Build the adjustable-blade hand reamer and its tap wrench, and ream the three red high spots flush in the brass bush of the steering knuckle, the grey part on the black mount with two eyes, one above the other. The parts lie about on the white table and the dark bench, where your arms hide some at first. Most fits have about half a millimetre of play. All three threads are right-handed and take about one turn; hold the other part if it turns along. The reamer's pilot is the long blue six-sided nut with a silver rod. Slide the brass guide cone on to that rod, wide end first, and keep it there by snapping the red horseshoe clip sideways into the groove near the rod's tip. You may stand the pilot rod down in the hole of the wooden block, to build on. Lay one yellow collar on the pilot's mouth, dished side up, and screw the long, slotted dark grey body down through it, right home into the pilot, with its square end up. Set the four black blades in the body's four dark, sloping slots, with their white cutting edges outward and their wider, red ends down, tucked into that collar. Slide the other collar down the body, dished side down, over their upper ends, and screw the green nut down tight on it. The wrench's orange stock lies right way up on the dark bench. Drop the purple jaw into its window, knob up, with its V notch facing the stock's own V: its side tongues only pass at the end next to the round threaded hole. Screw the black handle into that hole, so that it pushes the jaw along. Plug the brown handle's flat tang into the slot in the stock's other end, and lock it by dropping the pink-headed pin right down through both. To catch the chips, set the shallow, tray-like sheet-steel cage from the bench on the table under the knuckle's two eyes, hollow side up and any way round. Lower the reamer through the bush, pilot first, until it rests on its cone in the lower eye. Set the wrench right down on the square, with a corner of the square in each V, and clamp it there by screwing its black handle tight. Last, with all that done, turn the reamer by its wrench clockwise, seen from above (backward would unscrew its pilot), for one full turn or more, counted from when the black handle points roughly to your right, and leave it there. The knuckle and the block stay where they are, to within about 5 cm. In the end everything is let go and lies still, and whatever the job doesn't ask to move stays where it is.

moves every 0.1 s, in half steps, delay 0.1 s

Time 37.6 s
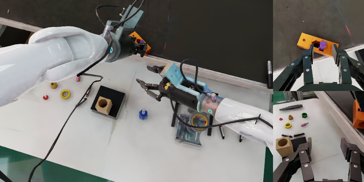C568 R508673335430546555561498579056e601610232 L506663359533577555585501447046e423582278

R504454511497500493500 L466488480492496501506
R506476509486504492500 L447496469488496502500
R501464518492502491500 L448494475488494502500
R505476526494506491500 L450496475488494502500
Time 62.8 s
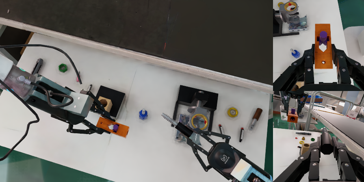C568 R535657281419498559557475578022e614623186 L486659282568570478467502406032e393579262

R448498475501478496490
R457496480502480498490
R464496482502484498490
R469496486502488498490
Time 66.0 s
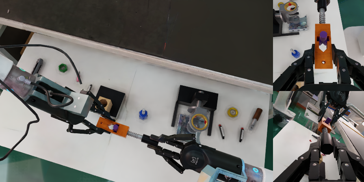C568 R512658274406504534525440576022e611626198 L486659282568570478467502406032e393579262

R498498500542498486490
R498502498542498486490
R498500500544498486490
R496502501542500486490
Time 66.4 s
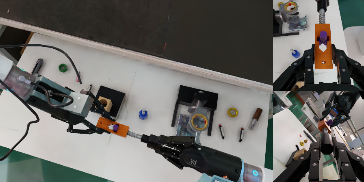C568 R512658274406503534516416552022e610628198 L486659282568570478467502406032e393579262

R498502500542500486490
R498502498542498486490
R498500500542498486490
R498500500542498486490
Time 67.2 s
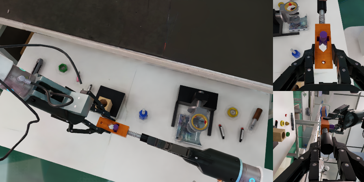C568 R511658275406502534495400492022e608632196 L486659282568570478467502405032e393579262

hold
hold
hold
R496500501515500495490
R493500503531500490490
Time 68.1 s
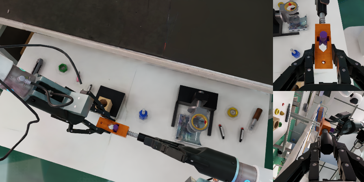C568 R509659275406502533486408463022e606635196 L486659282568570478467502406032e393579262

R493500503534500487490
R493500503535498489490
R493500503533498490490
R491500504535500489490
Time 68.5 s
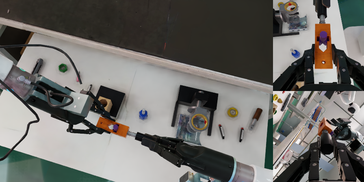C568 R508659276406501533478422441022e605637196 L485659282568570478467502406032e393579262

R494500503519500494490
hold
hold
hold
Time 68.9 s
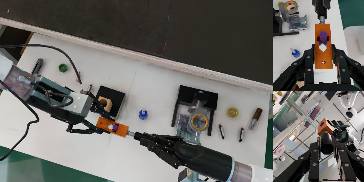C568 R507659276406501533476430432022e604638196 L485660282568570478467502405032e393579262

hold
R498496500458502514490
R498496500414502530490
R500496500405502534490
R500496500405504534490
R500494500404504532490
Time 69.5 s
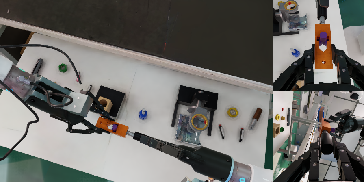C568 R507659276406501534494401486022e606635196 L485660282568570478468502405032e393579262

R500496502402502533490
R500496502405502534490e507488507
R500496502405504534490e505490503
R500496502405504534490
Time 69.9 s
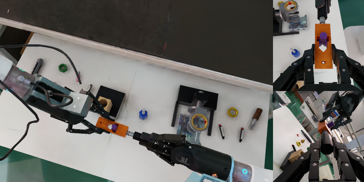C568 R506659276406503535519420558022e608631197 L485660282568570478468502405032e393579262

R500496502405502534490
R498496502404502532490
R498496502404502532490
R500496502407502534490
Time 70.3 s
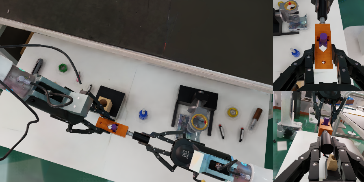C568 R506658276406504534534488593022e610628199 L485660282568570478468502405032e393579262

R500496502407504534490
R498496502448502518490
R500496500491500504490
hold
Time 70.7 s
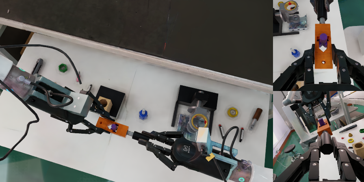C568 R506658277406505534533540585022e611625201 L485660282568570478468502405032e393579262

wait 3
R498498500500500500514
R498498500500500500514
R500498500500500500512
R504504501 L493506503
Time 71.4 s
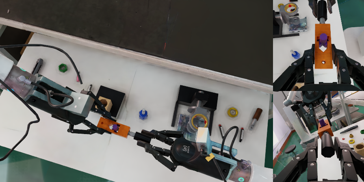C568 R506657277406504534532540586033e611625201 L486659282568569478467502406032e393579262

R502504502 L493506503
R502504502 L494504503
R502504502 L496502501
hold
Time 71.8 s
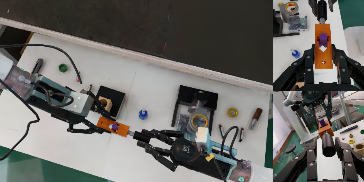C568 R506657277406504534532540586034e611625201 L486659282568570478467502406032e393579262

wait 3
R519500492
R536500487
R549504489503500495511
R554506494506500491511 L500502500
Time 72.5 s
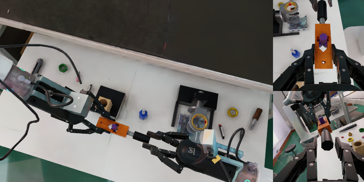C568 R511658275406505534533540586036e612624200 L485659282568570478467502406032e393579262

R558516505512502479507 L512522498500502500490
R561526513517502470500 L524542498498502498490
R556524516517502472500 L534556496496500499490
R546520516514502477500 L538558497494498499490
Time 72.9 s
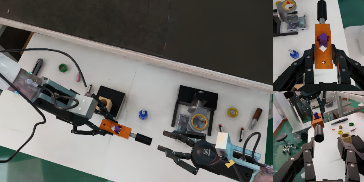C568 R522662276408516535539527588045e615618198 L488665282568570477467501406032e394582264

R539518513510502480500 L536554495
R539518513512500477500 L536556495
R543520514514498475500 L538560497498498500490
R543520514512498477500 L536560495
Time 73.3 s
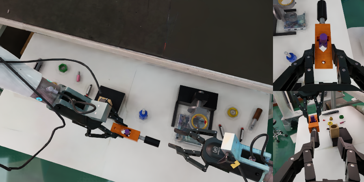C568 R531667278412528538542513590045e616614197 L495677281568569476468499405032e398588267

R541520515512498477500 L536558495498498500490
R541520513512498477500 L538560495
R541518513512498477500 L537562493498498500490
R526512509508498486500 L524540496
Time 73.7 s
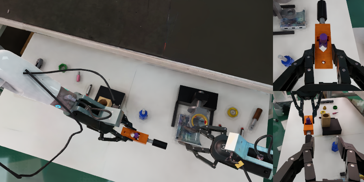C568 R539672281417539539542498591045e618610197 L502690280568569476469497405032e402595270

R528512509507498484500 L524540499
R537520511508496478500 L533554500500496500490
R541520515510496476500 L538558495
R543520514510496476500 L538558495502496500490
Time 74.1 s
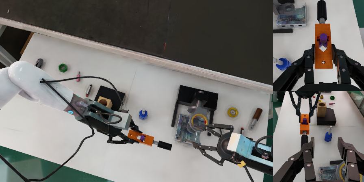C568 R546676283422548540539488591045e618607197 L507701280568569477471497404032e405601271

R543522512512494475500 L538560497502494502490
R541520515510494476500 L536556495502494502490
R541520513508494476500 L535556493502494502490
R543520514510492476500 L538562495502494502490
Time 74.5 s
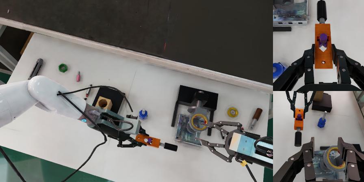C568 R555681286430558541533475591045e619605197 L514713280569570481475498403032e410608272

R541520513510492476500 L535558493502496502490
R548526515509490472500 L530552496502496502490
R554528518510488468500 L526550499502494502490
R533516514506492480500 L516530499
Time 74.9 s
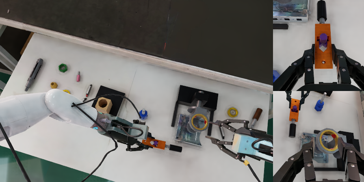C568 R566686288440569541521464591045e619603199 L520725279568571485479500402032e414615272

R527512511505490483500 L506518497
R532520510504490479500 L502514502
R531516512506492480500 L504512499
R523512512505492485500 L508504499
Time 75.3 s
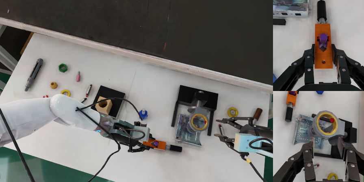C568 R573690290448575540510459590045e619601201 L521730279568572486480500402032e416618271

R520510508504492487500e496506511 L508500499
R516508507502494489500 L506500497
R511510502500494492500 L504500499
R509510502501494494500 L504500499
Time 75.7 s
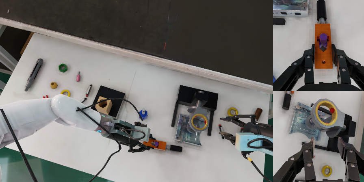C568 R578692292453579540502456590045e618602202 L521730279568572486480500402032e416619271

R509506504501496494500 L506500499
R509506502501496494500 L506500497
R509506504503496493500 L504500497
R505504503 L504500497
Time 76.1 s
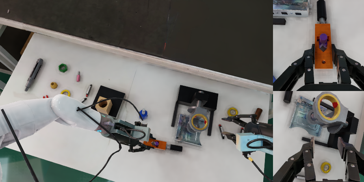C568 R580694293456581539498455589045e618601203 L521730279568572486480500402032e416619271

L504500497
hold
hold
hold
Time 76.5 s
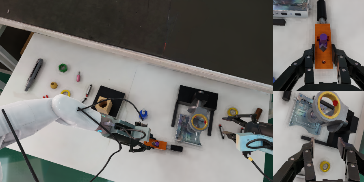C568 R580694293457581540497455589045e618601204 L522730279568572486480500402032e417620271

hold
L500500500500500500516
L500500500500500500516
L500500500500500500514
L498500500500500500505
hold
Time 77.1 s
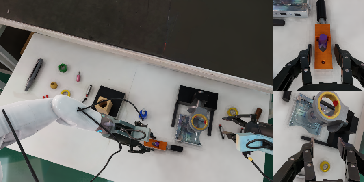C568 R580694293456581540496455589045e618601204 L522730279568572486480500402047e417620271

hold
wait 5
R511506502500496492500 L486486503500500500481
R523512506501492486500 L474474505500500500481
R529514513503490483500 L462462513504502499486
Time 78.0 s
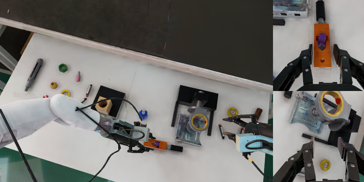C568 R582695293459583539493455589045e618601204 L520729279569571486480500402037e415618271

R529514513503490483500 L456458516506504499500
R529514511503492485500 L455456529512510500500
R527512513503492485500 L456454537518514499500
R524512510501494486500 L460458538518512499506
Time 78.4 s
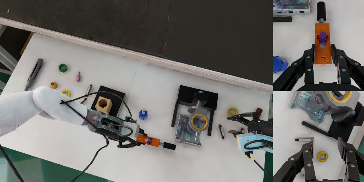C568 R588698295466586538481455587045e617601207 L511721283568572487475506403032e408612270

R520510510502492487500 L458460538520512498500
R522510510502492487500 L458458536522514500500
R524510510502494487500 L456458539520512500500
R522510510504492487500 L459458540522514500500
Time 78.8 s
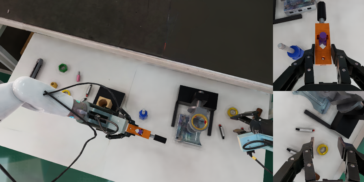C568 R593701296473589537472456586045e617601209 L502713291567574491466520408032e402606268

R522510510502490487500 L457460541523514502500
R522512508502492487500 L459460540521512502500
R522512510502492487500 L459460540523512502500
R522512508501492486500 L455458541523514504500
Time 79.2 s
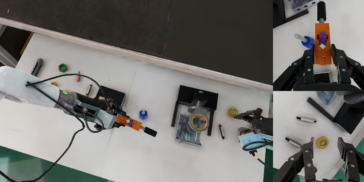C568 R598703298479591537463458583045e616600211 L493706299566575496456534417032e397601266

R522510508500492488500 L460462538521512502500
R522510510502490487500 L463460540521512504500e481486485
R527512511501490484500 L455460541523514506500
R522512508501490486500 L460462538523512504500
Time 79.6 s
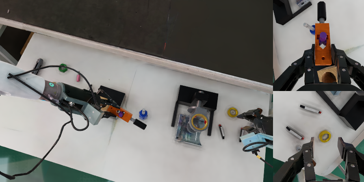C568 R603706299486592536453462580045e615601213 L483698306563577502447545428032e393597263

R523512512501490486500 L458470538522510506500
R530516511501488484500 L455470541524514510500
R518510509500492488500 L469476532518510507500
R518510507500494490500 L468500535516508509500
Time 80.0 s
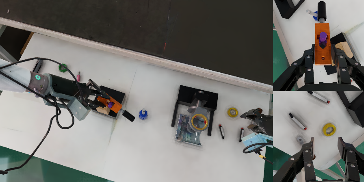C568 R609709300493593535443467576045e614601215 L474693314560580509438553441032e390593261

R520512508502490487500 L456520539521510514500
R520510508500492488500 L459520540519508513500
R518512507500492488500 L460522538519508513500
R520510510500490488500 L453532543519510517500
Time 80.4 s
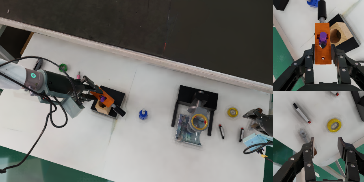C568 R613711302500594535436473572045e614602216 L467696321554583515431554453033e389593261

R520512506500490488500 L449538540517510517500
R520512506500492488500 L450540536516510517500
R522514506500490488500 L447542541518510521500
R518512509500490488500 L454536535516508517500
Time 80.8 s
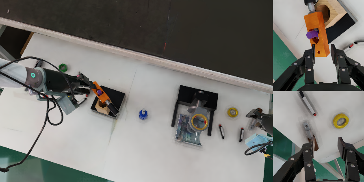C568 R618713303506593535429479567045e613602218 L457703329545586522421551465030e390594261

R522512506500492488500 L462530534516512517500
R522512508499490486500 L454536539518514519500
R500500500500500500500 L500500500500500500500
R500500500500500500500 L500500500500500500500
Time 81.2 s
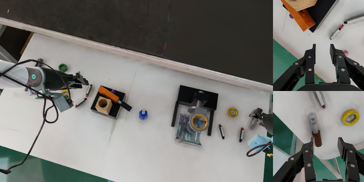C568 R622715304511593535424485563045e612603219 L449709336538588528414545475029e391595262

R508500500 L498500511505506503500
R506500501 L491506508
hold
hold
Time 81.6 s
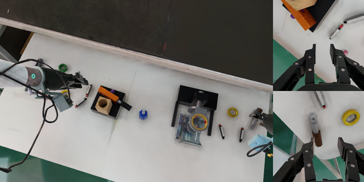C568 R622715304512593535424486563045e612603219 L449709337537588528413544477029e391595262

hold
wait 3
R480478504500506508489 L505490495497494496533
R462454505501514518489 L510480490493490493533
R471460509503510514492 L507484493495494495523
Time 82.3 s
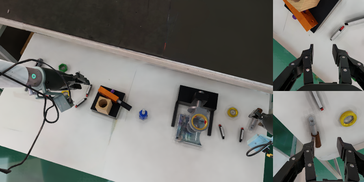C568 R619713304509593535426483565039e612602220 L450708336538588528415545474047e391595262

R474462505502510512500 L507486495495494495507
R464452501501514518500 L509482492493490493500
R455438509502514522500 L511478492491490494500
R476462504502510512500 L506486497495494497500
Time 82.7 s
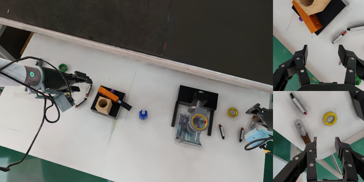C568 R612704305501594535434474571034e613598219 L451705333540588525418547467061e390594262

R477462506502510512500 L509484496495492495500
R466452504501512518500 L512478490491490494500
R461444509504512520500 L510476490491490494500
R458446506501512518500 L512476490491490494500
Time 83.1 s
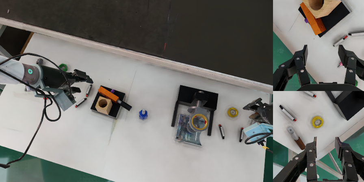C568 R605695306493593537443466575034e613595219 L453701332542588523422548459061e391592262

R454446505502514520500 L512476488490488492500
R449444510502512522500 L514474487490488492500
R470466504500506512500 L507484493493492495500
R463480507500508512500 L509482492493494495500
